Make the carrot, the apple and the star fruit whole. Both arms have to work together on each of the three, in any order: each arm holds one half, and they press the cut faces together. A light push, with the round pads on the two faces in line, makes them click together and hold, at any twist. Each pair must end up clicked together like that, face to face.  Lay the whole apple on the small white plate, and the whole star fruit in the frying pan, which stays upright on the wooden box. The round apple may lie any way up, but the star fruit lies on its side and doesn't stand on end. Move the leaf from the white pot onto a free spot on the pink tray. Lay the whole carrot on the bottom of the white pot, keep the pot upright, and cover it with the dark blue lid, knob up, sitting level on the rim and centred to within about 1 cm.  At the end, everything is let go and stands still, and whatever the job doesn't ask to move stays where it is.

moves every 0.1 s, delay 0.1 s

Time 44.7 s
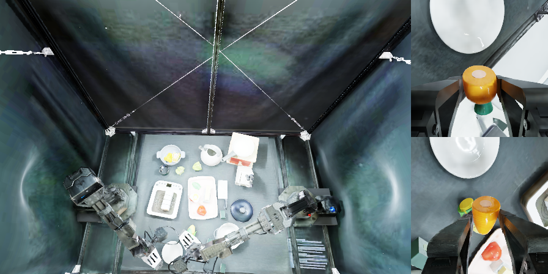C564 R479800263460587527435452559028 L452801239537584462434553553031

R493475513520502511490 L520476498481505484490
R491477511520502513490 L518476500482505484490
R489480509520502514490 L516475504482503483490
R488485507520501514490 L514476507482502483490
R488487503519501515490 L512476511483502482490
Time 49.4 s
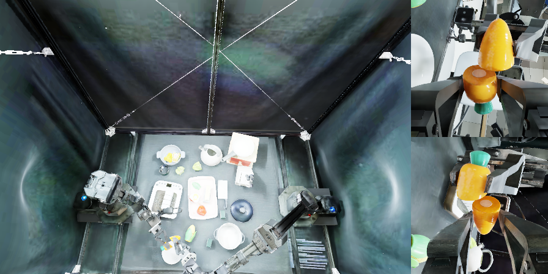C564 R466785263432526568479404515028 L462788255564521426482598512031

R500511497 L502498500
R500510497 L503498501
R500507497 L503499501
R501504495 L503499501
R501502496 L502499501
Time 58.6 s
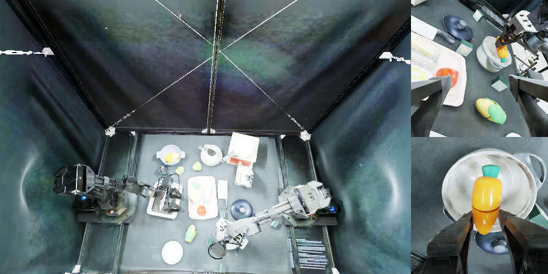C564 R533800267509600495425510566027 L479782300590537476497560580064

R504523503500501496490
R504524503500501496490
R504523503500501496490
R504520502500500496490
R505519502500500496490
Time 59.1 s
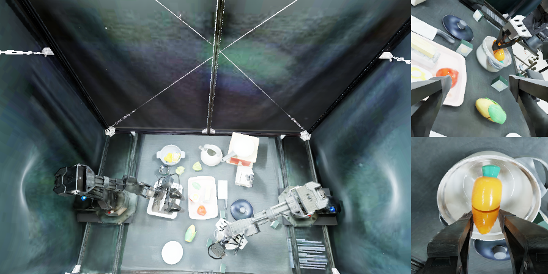C564 R533804267509600495425510566027 L478782300590537476497560580064

R504519503500500496490
R505520503500501496490
R505519502500501496490
R505518503500501495514
R505516503500500495511
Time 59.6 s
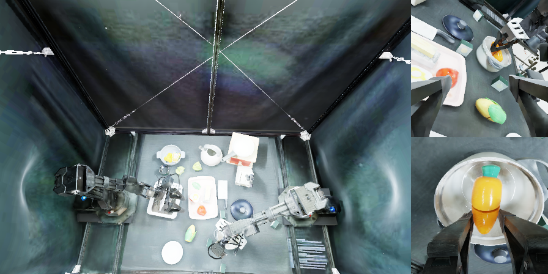C564 R533806267509600495425510566030 L478782300590537476497560580064

R504515502500500496507
R504514502500500496500
R504514503500501496500
R503510503
R501506502
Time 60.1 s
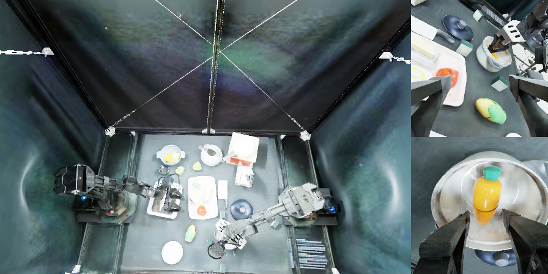C564 R534809268512599495426512566037 L478782300590537476497560580064

R501503501
hold
hold
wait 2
R499492500
R498484500
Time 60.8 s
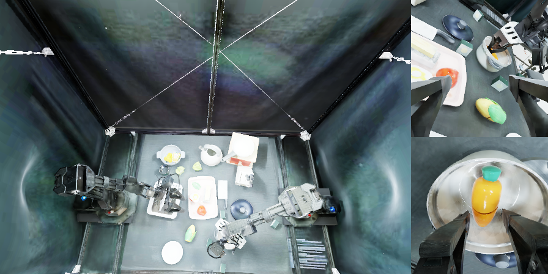C564 R535809268513599495426513566037 L478782300590537476497560580064

R496466504
R492451506499500503500
R497454518499501505500
R504464527500501506500
R509473532500502506500
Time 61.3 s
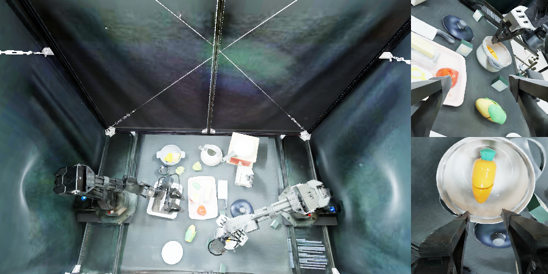C564 R535796273512599495426512566037 L478782300590537476497560580064

R515481534501501506505
R519486535501501506505
R520489534501501506500
R522495533501502505500
R522499529502502505500
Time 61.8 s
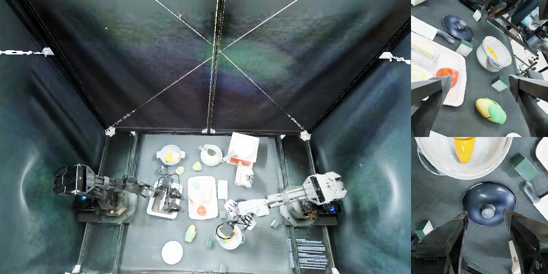C564 R543791288505600496427506568042 L478782300590537476497560580064

R520501524502501505500
R513501516501500503500
R508507510
R504511506
R503512504501500502500
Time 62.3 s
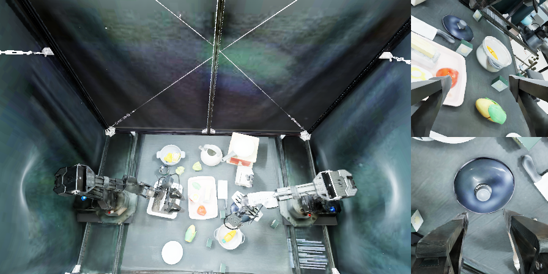C564 R549793295501600497427503569042 L478782300590537476497560580064

R503511503
R503510503
R501507502
R501507501
R501508501
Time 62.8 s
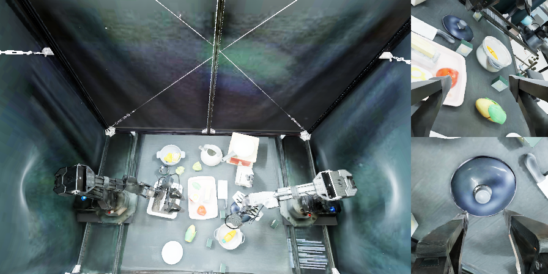C564 R550797296499600498427501568042 L478782300590537476497560580064

R501510501
R501508501
R501505501
R501503501
R500502501
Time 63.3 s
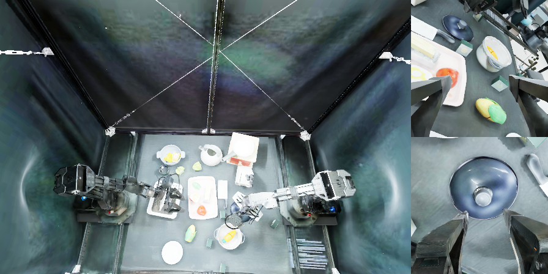C564 R550799296499600498427501568042 L478782300590537476497560580064

R500502501
hold
hold
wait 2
R501509500
R501515500
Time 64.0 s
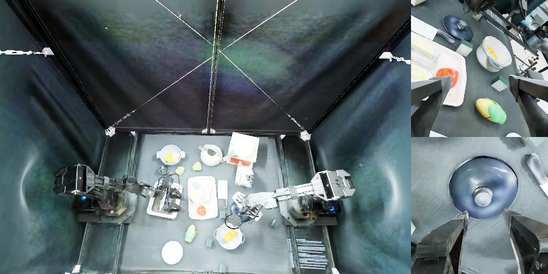C564 R550800296500600498427501568042 L478782300590537476497560580064

R501514501
R501512501
R501511501500501500500
R501511501
R501510500
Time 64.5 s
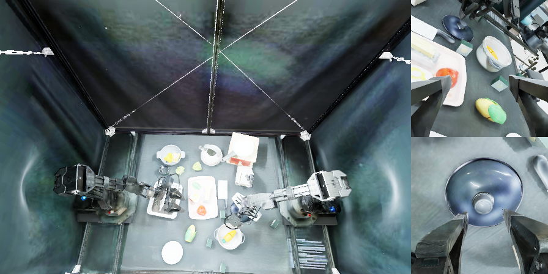C564 R550806297499600498427501569042 L479782300590537476497560580064

R501508499
R501507500
R501507499
R500506499
R500505500
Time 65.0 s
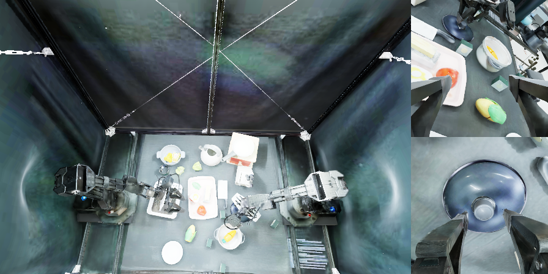C564 R550809297499600498427501569042 L479782300590537476497560580064

R501503500
hold
R501500500500500500492
R501500500500500499492
R500500500500500500484
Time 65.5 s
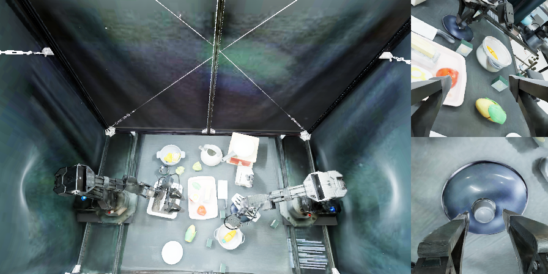C564 R550810297500600498427501569035 L479782300590537476497560580064

R501500500500500500484
R500499500500500500484
R500499500500500500484
R500499500500500500492
R500500500500500500492
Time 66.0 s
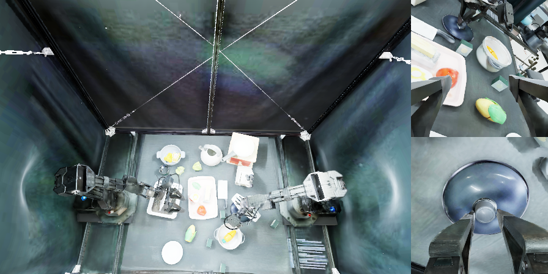C564 R550810297500600498427501569025 L479782300590537476497560580064

R500500500500500500492
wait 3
R500491500
R500483500
R507469500
R512458500
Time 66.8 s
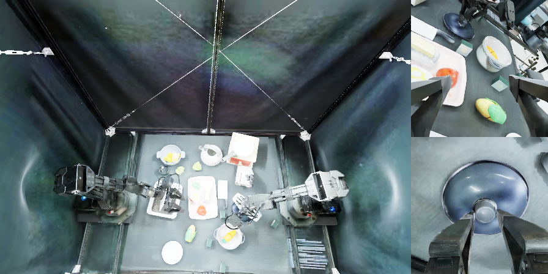C564 R553806297501600498427502569025 L479782300590537476497560580064

R523453499
R533453497
R534453488499501500490
R530453479
R510466470
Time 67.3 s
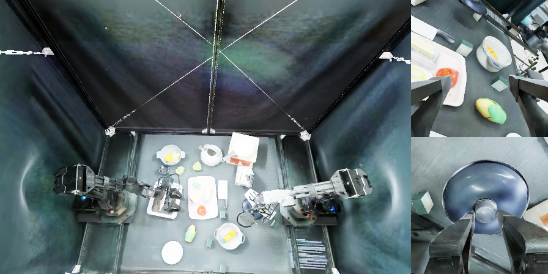C564 R565785295501600498429502571025 L479782300590537476497560580064

R489476466
R479484467
R472492470
R467499471
R464503472
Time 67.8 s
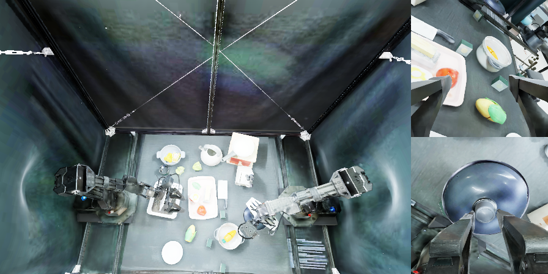C564 R558779283501600498429503570025 L479782300590537476497560580064

R462505473498499501490
R461507473
R462508474
R463509475
R466509477
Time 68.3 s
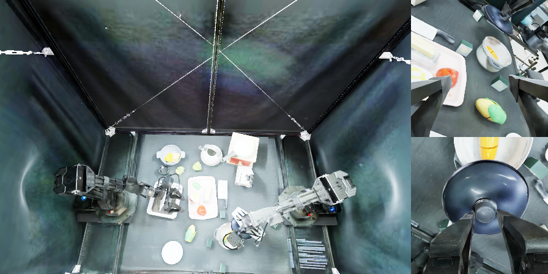C564 R543783273502600496429504570025 L479782300590537476497560580064

R470507480
R478504484
R483505487
R485506488
R487507489
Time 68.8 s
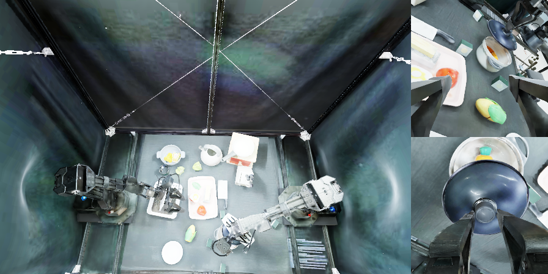C564 R535787269502600497429504570025 L479782300590537476497560580064

R489505490
R490503491
R492501491
R493502491
R493503492
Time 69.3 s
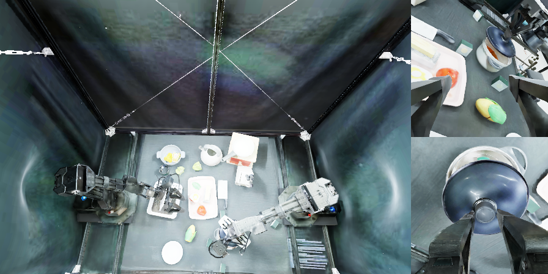C564 R532790268502600497429504570025 L479782300590537476497560580064

R493504492
R494502493
R495499493
R496497493
R496497494
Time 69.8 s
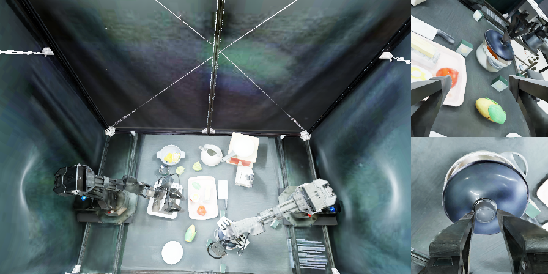C564 R531792267502600496429504570025 L479782300590537476497560580064

R497496494
R497496494
R497498495
R498498497
R499499498
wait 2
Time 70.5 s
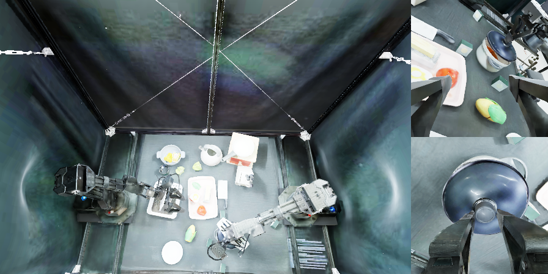C564 R531791266500600496428503570025 L479782300590537476497560580064

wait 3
R500500500500499501490
R500502500
R501506500
R502509501
R504510502
R504511502
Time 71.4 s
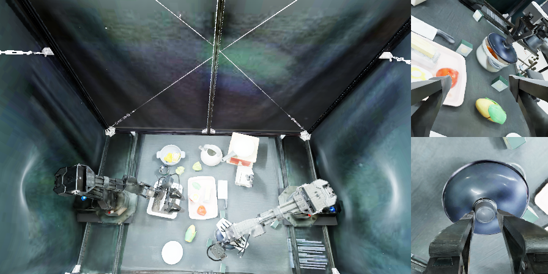C564 R530792265498600495428502570025 L479782300590537476497560580064

R505510502
R504509502
R504508502
R505507502501499498519
R505506502501499499519
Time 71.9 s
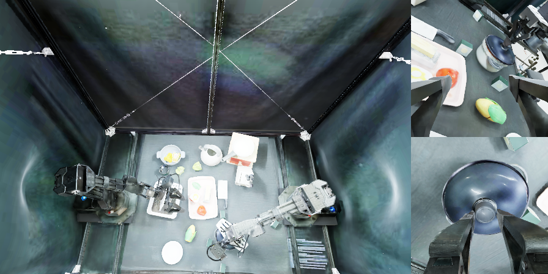C564 R529794265498600495428502570029 L479782300590537476497560580064

R505505502501499499513
R504504502
R504504503
R504503503
R503503502
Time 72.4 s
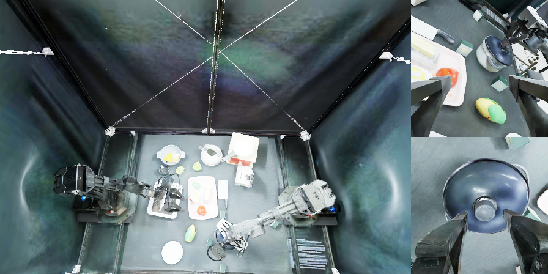C564 R530795265498600495428502569042 L479782300590537476497560580064

R502501501
hold
hold
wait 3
R500492500 L503498508502501497500
R499483500 L506496517505501495500
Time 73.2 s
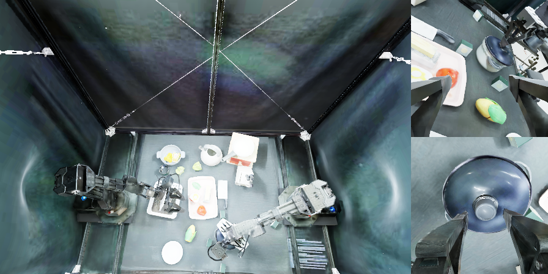C564 R531795266499600496428502569042 L479782300590537475498559580064

R494469502500501500500 L508495530507502493500
R488459503499503502500 L508493537508503492500
R487460504499503503500 L505494535507503493500
R477473512500506503507 L499495534507504493500
R468486520502509503507 L494498534507506493500
